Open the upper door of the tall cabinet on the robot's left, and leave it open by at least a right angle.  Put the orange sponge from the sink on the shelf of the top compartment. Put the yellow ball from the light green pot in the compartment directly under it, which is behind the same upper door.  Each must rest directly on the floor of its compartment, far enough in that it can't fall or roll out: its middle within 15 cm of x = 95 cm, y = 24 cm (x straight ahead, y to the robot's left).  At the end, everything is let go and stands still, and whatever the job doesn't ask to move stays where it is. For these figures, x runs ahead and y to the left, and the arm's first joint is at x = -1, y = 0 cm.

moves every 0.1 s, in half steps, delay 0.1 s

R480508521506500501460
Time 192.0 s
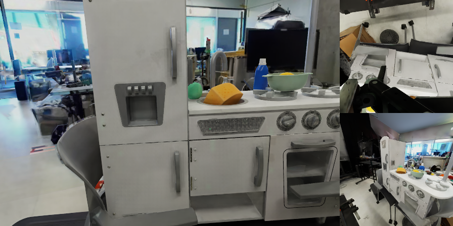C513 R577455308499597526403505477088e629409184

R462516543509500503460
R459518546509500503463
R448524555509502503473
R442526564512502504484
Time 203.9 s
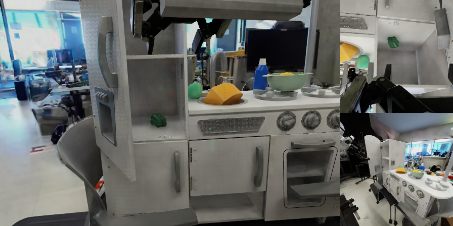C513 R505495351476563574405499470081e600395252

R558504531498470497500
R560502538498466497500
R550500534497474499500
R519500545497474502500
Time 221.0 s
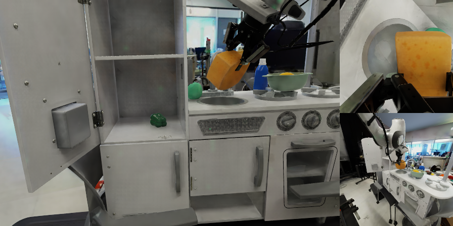C513 R544505422460583540448444565048e622421296

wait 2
R496488476507496493490
R494476453515494483490
R493464430523490474490
R495454419532490468490
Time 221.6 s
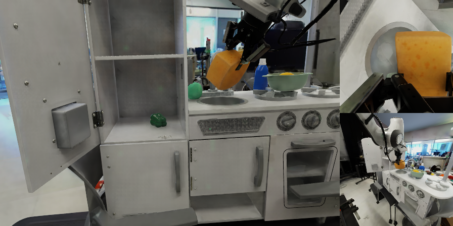C513 R543503417462583541444445562048e620417292

R501460427531492471490
R501458424533492470490
R497456422534492469490
R495462433531492474490
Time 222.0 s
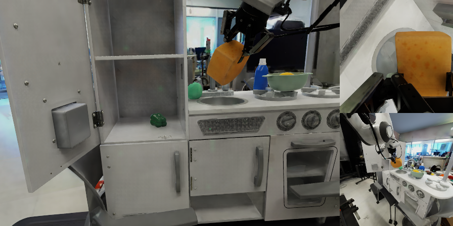C513 R542498408471583549435446553048e615408283

R481458430531490474490
R472456427532488473490
R470462438530488477490
R456462436530486477490
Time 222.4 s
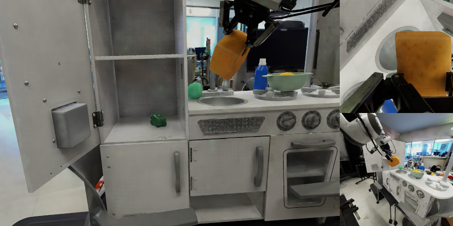C513 R540493396483578560425451543048e608400270

R447462434531484474490
R451470444526484477490
R446470443526486475490
R440470444530486472490
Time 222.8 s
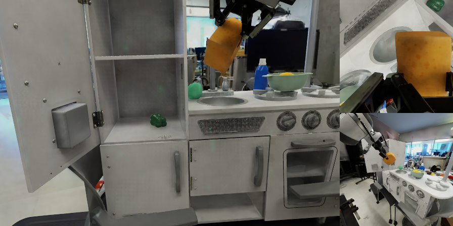C513 R533488388488572569417455533048e605397262

R445474455526486475490
R433474459528484474490
R423474463530484472490
R429480471527484476490
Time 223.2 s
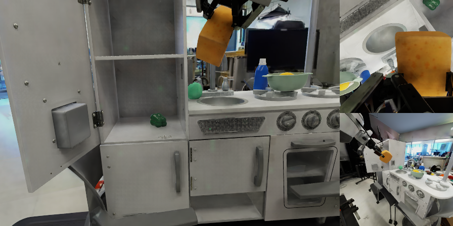C513 R526484381495563577411463524048e602396257

R414482477529482478490
R404482484530482477490
R405482493529482478490
R390486498530480480490
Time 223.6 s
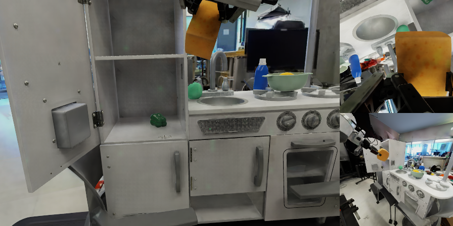C513 R518480376498553585406471516048e599396255

R379492503530480480490
R382498508527480479490
R373502510527480479490
R367502511529478478490
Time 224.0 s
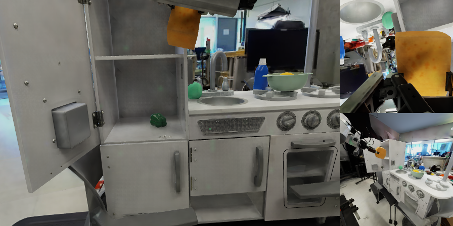C513 R507477375498540592403479507048e594397257

R373502512527480479490
R374506529525480480490
R374508546527480479490
R378510555524480479490
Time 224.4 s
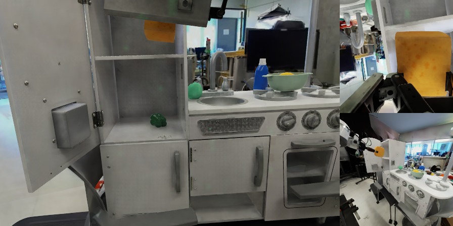C513 R494474376496527596401487499048e588401262

R394518575520482479490
R410524591515486483490
R424526605510486483490
R436526583507488485490
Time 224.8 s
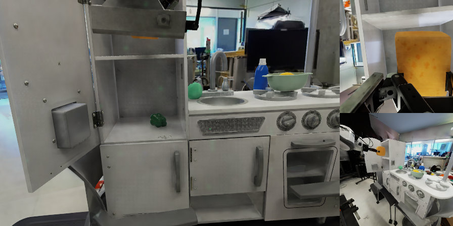C513 R487473386494519598400493496048e582407269

R440530582505488487490
R441532584504486488490
R445532596502486489490
R447534578500486490490
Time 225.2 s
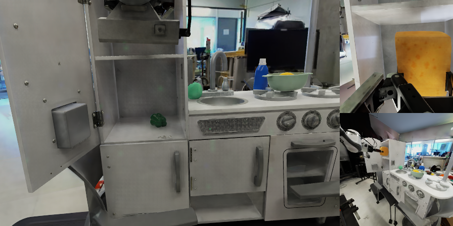C513 R485473398496516599400495497048e579413276

R449536584500484490490
R446536588500484490490
R448536590500484490490
R448536577500484490490
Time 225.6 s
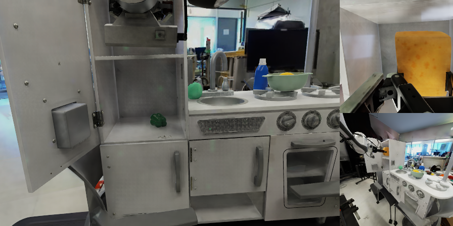C513 R485473409496516599400495496048e577419281

R450538568500484490490
R449538560500484490490
R451536553500484490490
R453534545500484490490
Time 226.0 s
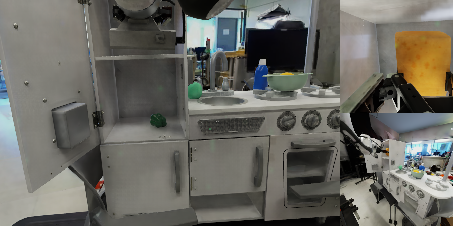C513 R484474417495516599400495496048e575425286

R454540536500486490490
R457542529500486490490
R457544522500486490490
R458546519499484488490
